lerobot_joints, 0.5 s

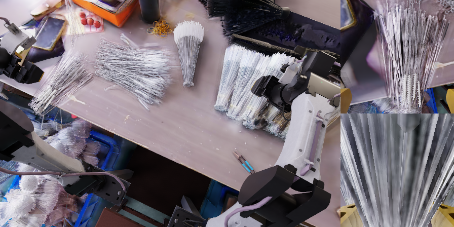R joints -5 124 110 -62 -10 2, 480 -200 118, 26 16 -95, -7 -98 -18, 60. L joints 61 118 108 -78 19 71, 243 521 146, 30 -11 -95, -19 -98 6, 93. Camera 150 -2 784, 21 8 -97, 42 -91 1
{"right_j1.pos": -4.7, "right_j2.pos": 124.0, "right_j3.pos": 110.3, "right_j4.pos": -61.9, "right_j5.pos": -9.9, "right_j6.pos": 2.2, "right_grip.pos": 64, "left_j1.pos": 60.8, "left_j2.pos": 118.0, "left_j3.pos": 108.2, "left_j4.pos": -77.7, "left_j5.pos": 18.9, "left_j6.pos": 71.1, "left_grip.pos": 99}

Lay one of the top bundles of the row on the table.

{"right_j1.pos": -4.0, "right_j2.pos": 117.4, "right_j3.pos": 115.6, "right_j4.pos": -66.1, "right_j5.pos": -9.7, "right_j6.pos": 2.4, "right_grip.pos": 21, "left_j1.pos": 60.7, "left_j2.pos": 116.1, "left_j3.pos": 109.5, "left_j4.pos": -78.5, "left_j5.pos": 19.2, "left_j6.pos": 71.5, "left_grip.pos": 100}
